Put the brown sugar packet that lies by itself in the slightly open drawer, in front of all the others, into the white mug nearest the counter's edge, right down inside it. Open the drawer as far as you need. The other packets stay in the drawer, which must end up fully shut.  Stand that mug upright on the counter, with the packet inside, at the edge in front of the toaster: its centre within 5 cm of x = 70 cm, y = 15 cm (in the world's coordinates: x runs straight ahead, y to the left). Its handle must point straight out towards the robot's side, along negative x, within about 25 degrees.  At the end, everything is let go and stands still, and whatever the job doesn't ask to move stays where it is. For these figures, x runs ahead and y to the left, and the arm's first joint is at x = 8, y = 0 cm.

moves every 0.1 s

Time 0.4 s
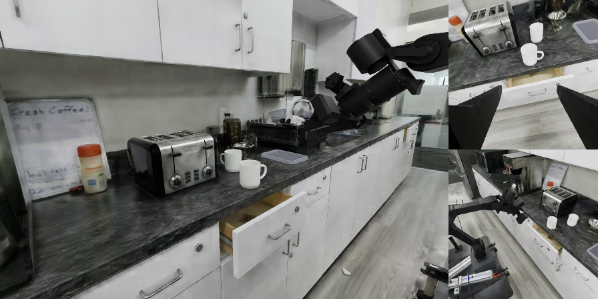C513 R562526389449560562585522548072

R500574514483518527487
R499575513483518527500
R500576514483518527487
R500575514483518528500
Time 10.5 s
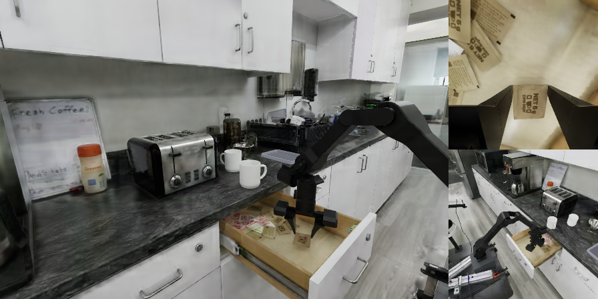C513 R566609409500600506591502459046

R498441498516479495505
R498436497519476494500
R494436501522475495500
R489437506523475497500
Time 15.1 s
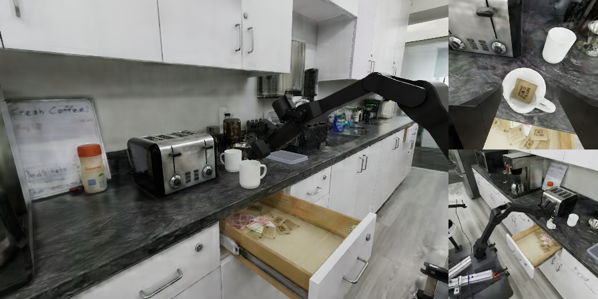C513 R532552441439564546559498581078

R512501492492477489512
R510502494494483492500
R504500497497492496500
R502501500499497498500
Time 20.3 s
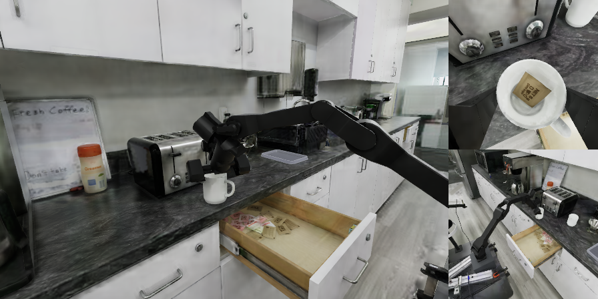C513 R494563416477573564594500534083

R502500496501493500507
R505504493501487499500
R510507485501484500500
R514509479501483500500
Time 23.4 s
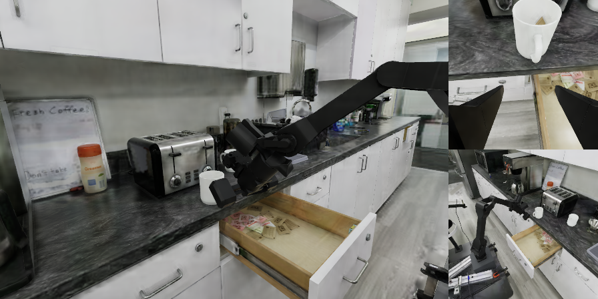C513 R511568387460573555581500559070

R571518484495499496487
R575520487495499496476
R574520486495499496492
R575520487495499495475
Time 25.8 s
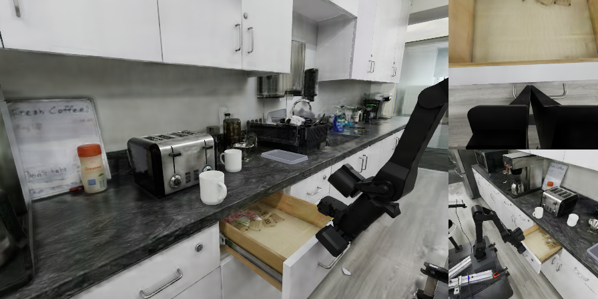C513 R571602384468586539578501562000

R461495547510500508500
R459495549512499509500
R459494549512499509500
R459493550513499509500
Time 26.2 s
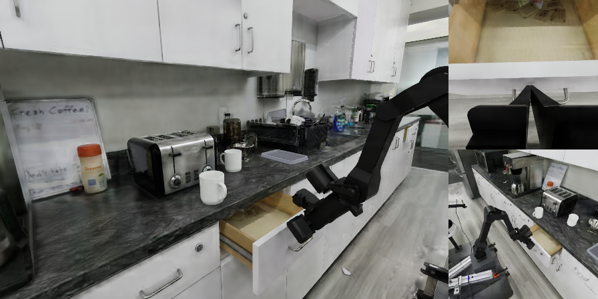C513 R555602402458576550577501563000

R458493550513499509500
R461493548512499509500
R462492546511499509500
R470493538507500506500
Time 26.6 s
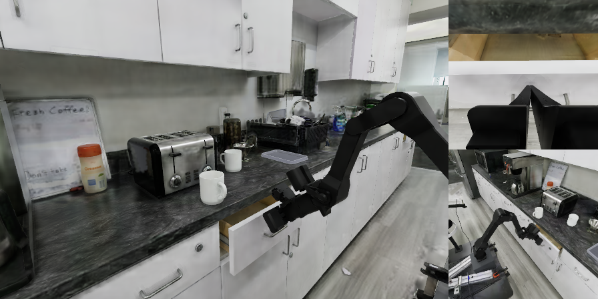C513 R540601420450563560577500564000

R476494530505500504500
R484496520503500502500
R490498513
R495499506
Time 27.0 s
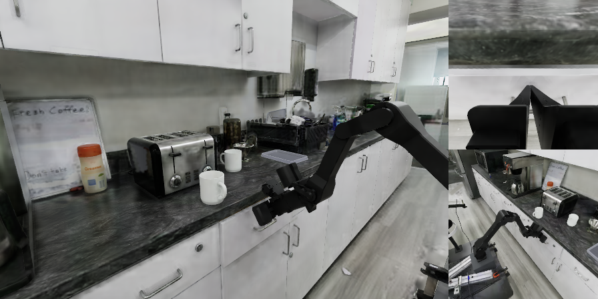C513 R534600427448559562576500564000

R498500502
hold
R500499501
R501500501
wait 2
R499499501
R498499502
R499499503
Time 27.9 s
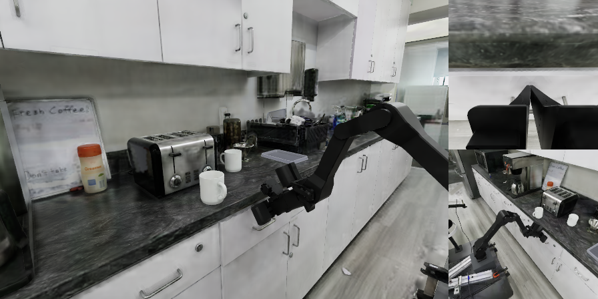C513 R534600428448559562577500564000

R498500502
R498500502
R498500503
R498500502
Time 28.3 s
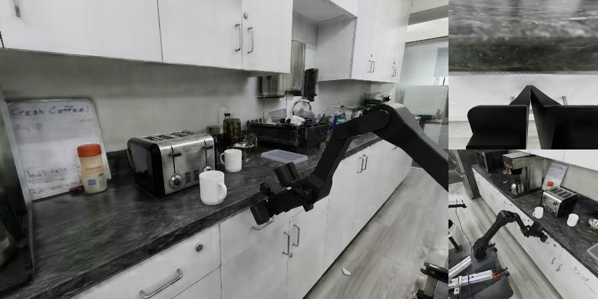C513 R533600429448559562577500564000

R499499503
R499500502
R499500502
R498501501
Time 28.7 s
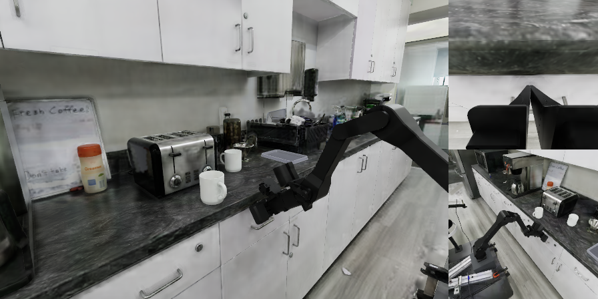C513 R532600429448559562577500564000

R499500502
R498499503
R500500500
R500500500
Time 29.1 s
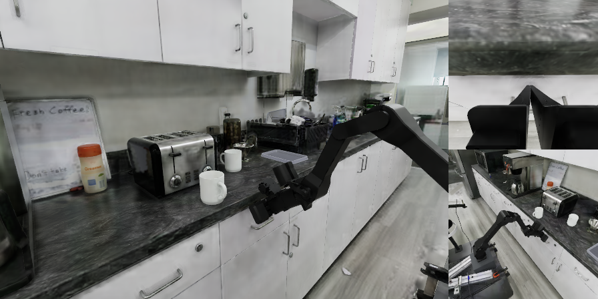C513 R532600429448559562576500564000

R500499500
R500499499
hold
R506499493499500500514
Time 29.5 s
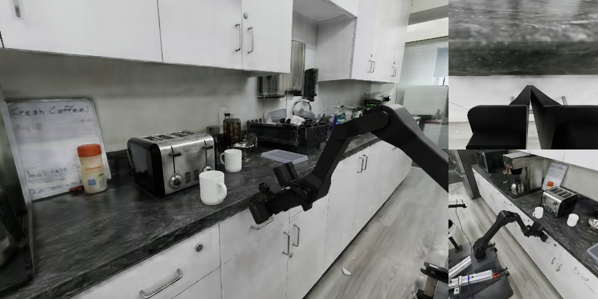C513 R532600429448559562577500564000

R511497487499500500509
R516494481499500499524
R517490479500500499512
R517486479500500500527
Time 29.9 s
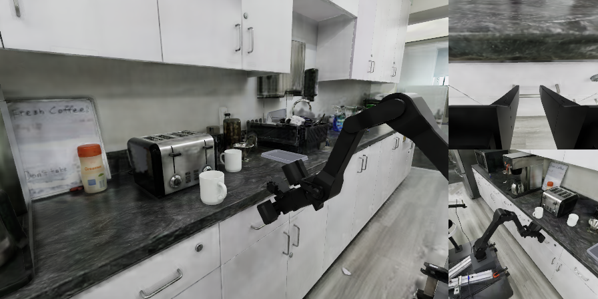C513 R538596422449559562577500564031

R516484480500500500515
R515483481499500500527
R515482481500499500515
R515485482500499499526
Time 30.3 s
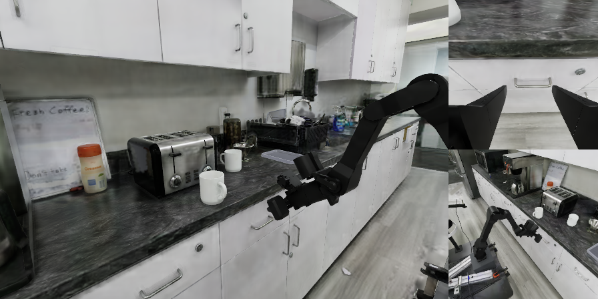C513 R544588415449559562577500564066

R514486483499500499514
R510490487499500500517
R507494491499500500506
R504498495500500500505
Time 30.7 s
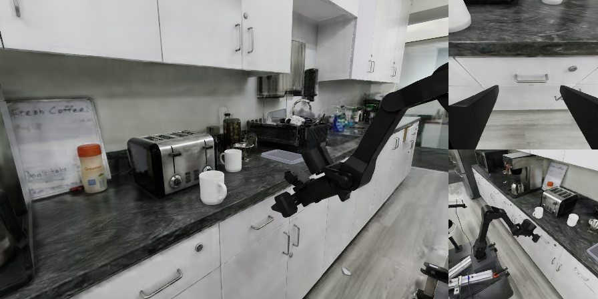C513 R548584411449559562577499564086

R501499498
hold
hold
hold
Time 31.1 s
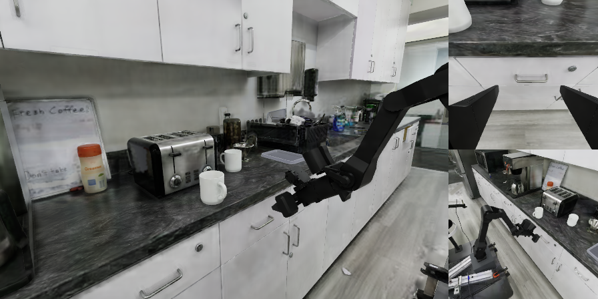C513 R548584411449559562577499564086

hold
hold
hold
hold
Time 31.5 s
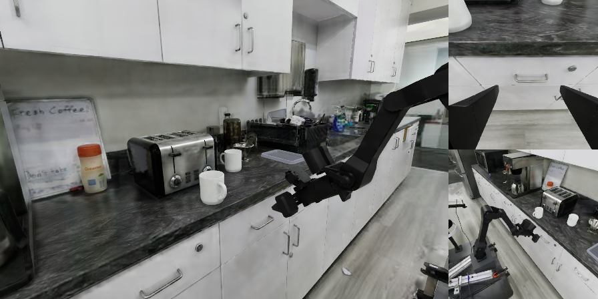C513 R548584411449559562577499564086

hold
hold
hold
hold
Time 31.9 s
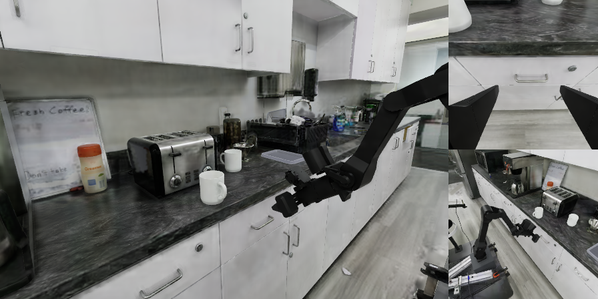C513 R548584411449559562577499564086

hold
hold
hold
hold
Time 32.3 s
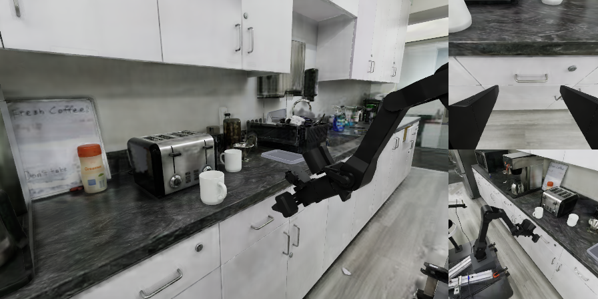C513 R548584411449559562577499564086

done
